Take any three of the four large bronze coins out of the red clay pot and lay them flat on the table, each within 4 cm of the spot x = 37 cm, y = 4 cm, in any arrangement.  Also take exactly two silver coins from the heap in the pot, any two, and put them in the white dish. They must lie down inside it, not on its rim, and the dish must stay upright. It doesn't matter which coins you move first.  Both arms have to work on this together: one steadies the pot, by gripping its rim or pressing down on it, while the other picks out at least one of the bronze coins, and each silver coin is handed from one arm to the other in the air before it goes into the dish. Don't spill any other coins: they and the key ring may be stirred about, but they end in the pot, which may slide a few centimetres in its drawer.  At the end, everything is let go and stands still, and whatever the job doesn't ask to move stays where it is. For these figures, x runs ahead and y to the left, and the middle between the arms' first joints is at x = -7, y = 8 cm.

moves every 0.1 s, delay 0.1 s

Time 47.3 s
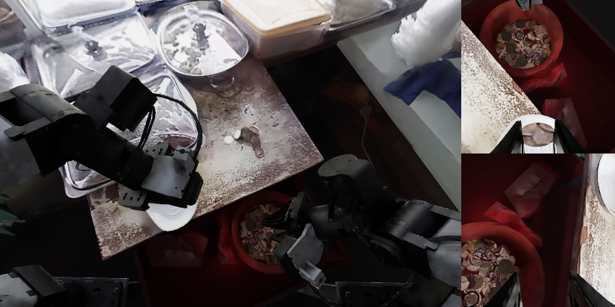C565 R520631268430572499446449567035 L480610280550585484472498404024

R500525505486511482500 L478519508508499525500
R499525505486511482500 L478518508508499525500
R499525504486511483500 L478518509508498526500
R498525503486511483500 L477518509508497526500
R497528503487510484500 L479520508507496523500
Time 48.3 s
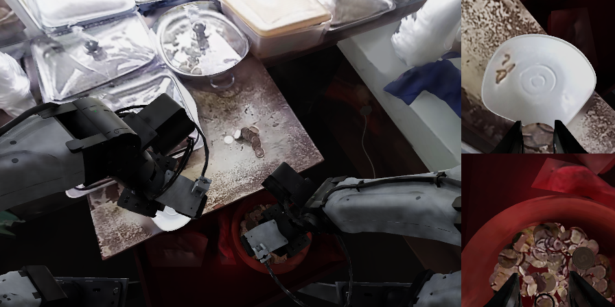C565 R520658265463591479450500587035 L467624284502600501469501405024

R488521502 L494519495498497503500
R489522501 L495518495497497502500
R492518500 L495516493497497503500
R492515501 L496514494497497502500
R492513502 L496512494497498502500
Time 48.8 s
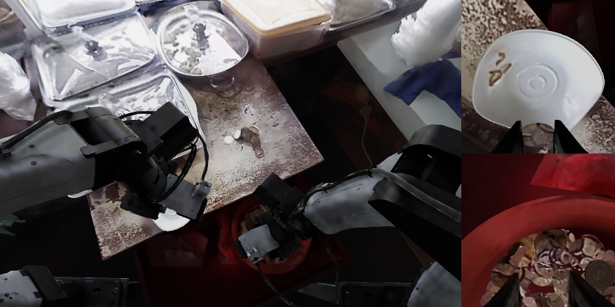C565 R518666264464591479451501587035 L467626285500600502470502405024

R493512501 L496511494497498502500
R493510502 L496511494496498502500
R493510502 L496511493496498502500
R493510502 L496511493496498502500
R493510501 L496511494497498502500
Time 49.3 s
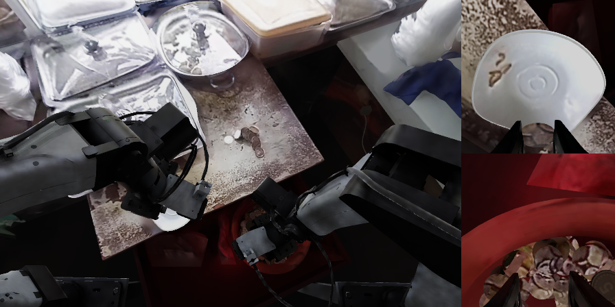C565 R517670264464591479451501587035 L467626285500600502470502405024

R494507501 L496511494497498502500
R495505502 L496510494497498502500
R495503504 L496510493497498502500
R495502504 L496510494497498502500
R495502503 L496510494497498502500
R496502503 L496510494497498502500
R496502503 L496511493496498502500
R496502503 L496511493496498502500
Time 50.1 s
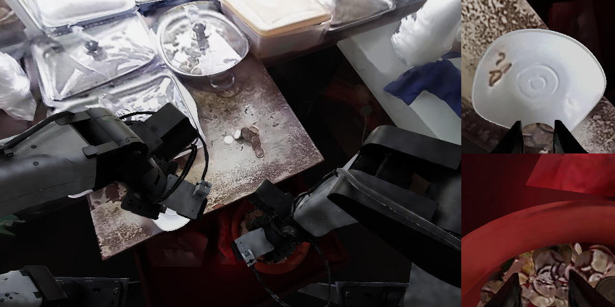C565 R516671264464591479451501587035 L466627284500600502470501405024

R496502503 L497509495497498501500
R496502503 L498507495498498501500
R496502502 L498507495498498500500
R498502501 L498506496498498500500
L498506496498498500500
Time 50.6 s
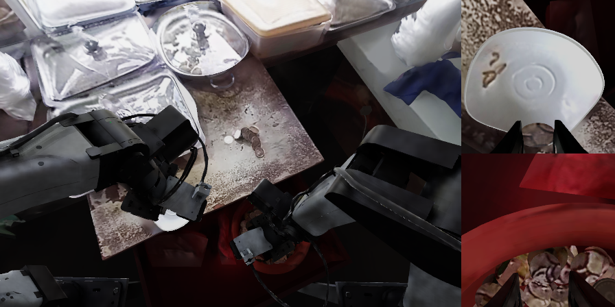C565 R516671264464591479451501587035 L466628284499600501470500405024

L499505496
L499505496
L499505496
L499505496
L499505496
L499504496
L500503497
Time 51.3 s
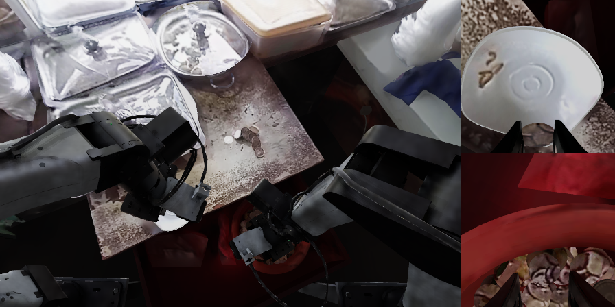C565 R516672264464591479451501587035 L465628284499600500471500404024

L501502498
L501502499
L501502499
L501502498
L501502498
L500502498
R498502500 L502507498
R497504499 L503510497
R497504499 L503512496
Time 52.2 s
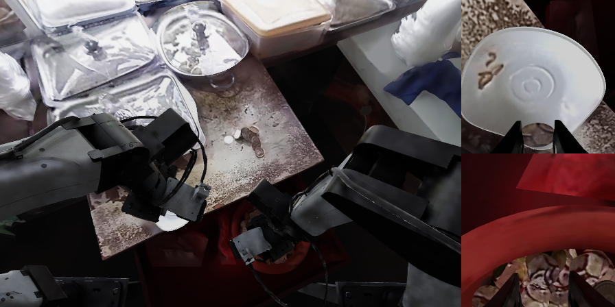C565 R515672264463591479451500587035 L466630284499600501472501404023

R499503499 L502511495
R500502500 L502511496
R500502500 L501510497
L501509497
L501508497
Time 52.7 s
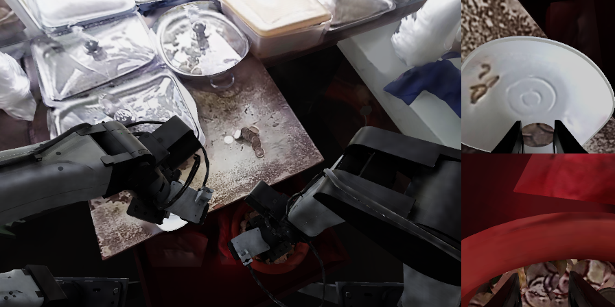C565 R514673264464591479451500587035 L466633283499600501472500404023

L501507497
L500506496
L500504497
L501503497
L501502498
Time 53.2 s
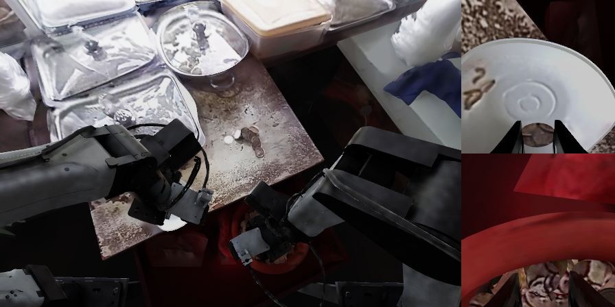C565 R514673264464591479451500587035 L466635283499600500472500404023

L501502498
L501502497
L501502497
L501502498
L501502498
L501502498
L501502498
L501502498
L501502498
L501501498
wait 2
R499503499
R498506499
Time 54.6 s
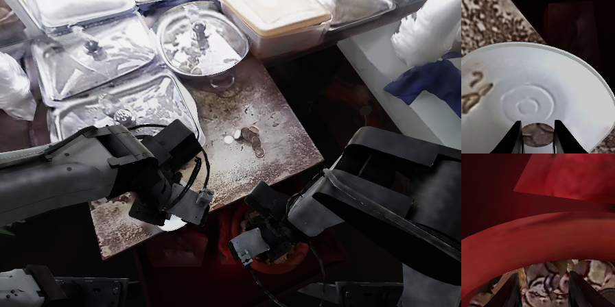C565 R514674264463591479451500587035 L467635283499600500472499404023

R499506498
R499503499
hold
hold
hold
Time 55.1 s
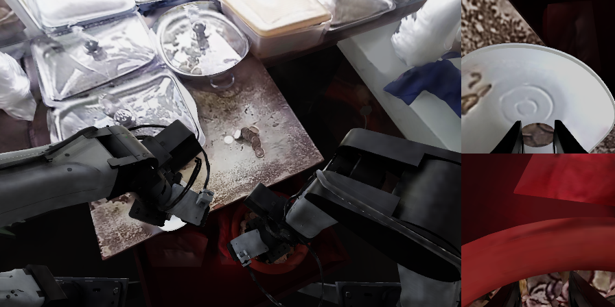C565 R514675264463591479451500587035 L467635283499600499472499404023

R500501501501500500495 L500500500500500500514
R500501501501500500495 L500500500500500501510
R500501500500500500492
R501501500500501500492
R501501500500501500492
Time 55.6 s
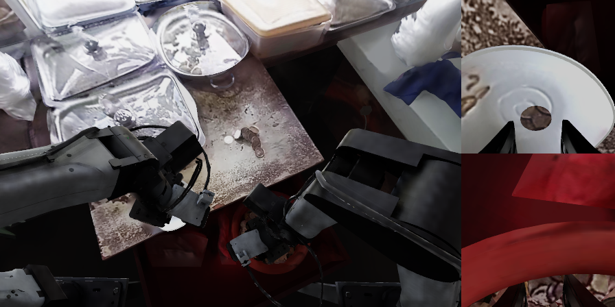C565 R513675264463591480451500587024 L467636282499600499472499404034

R502501500500500499495
R503501499
R503501499
R503501499
R503501499500500499507
R503501499 L500499502
R503501499 L500499502
R503501499 L500499502
R503501499 L500499502
R503501499 L500499502
R503501499 L500499502
R503501499 L500499502
R503501499 L501499502
R503501499 L501499501
R502501499
R502501499
R502500499
R502500499
R502500499
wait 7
R501496500 L501493501
R500492501 L500488501
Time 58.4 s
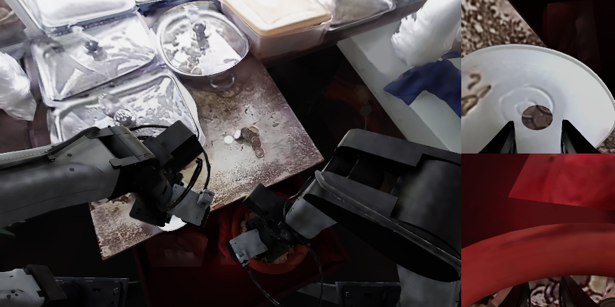C565 R513675264463591480452499588023 L467635283498600499472499404034

R503479503 L502477500500499498500
R504466507 L504468500500498496500
R499455513503500505500 L509466500501496491516
R495450518504500508500 L513469500501494487516
R497453516503499507500 L513475496499494487508
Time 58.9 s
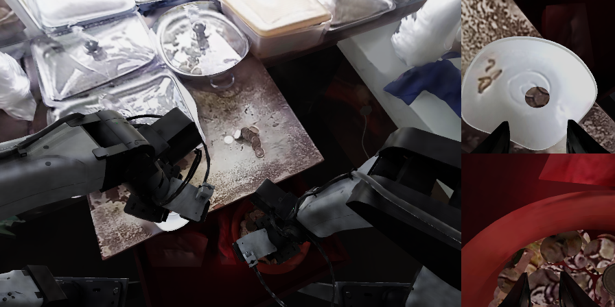C565 R519665263468592478453505588023 L468626283502600499473500404049

R498454514500501507500 L515478493497491484500
R495452515498503507500 L518479493497489481500
R488459516499502509500 L515483493497490483500
R481461518496506512500 L516484493496488482500
R483463515491510511500 L517485491495487480500
